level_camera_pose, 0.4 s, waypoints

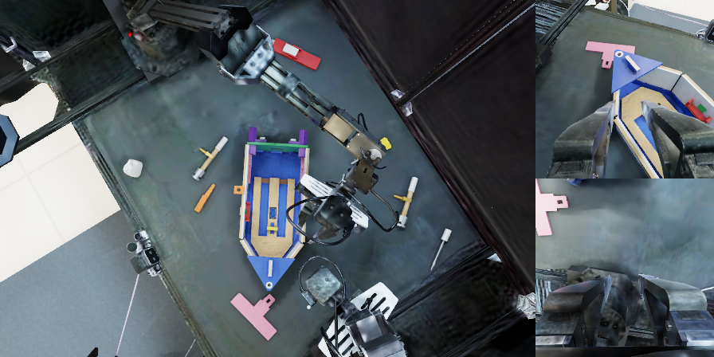R 152 675 -191, 1 100 -2, 73 0 68, 30. L 77 694 -50, -51 52 -69, -81 -3 58, 24. Camera 863, 0 100 9, 100 0 0
R538669202501600498573500568030 L519674238449552431419497558024

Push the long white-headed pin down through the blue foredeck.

R572664207500600492595502531030
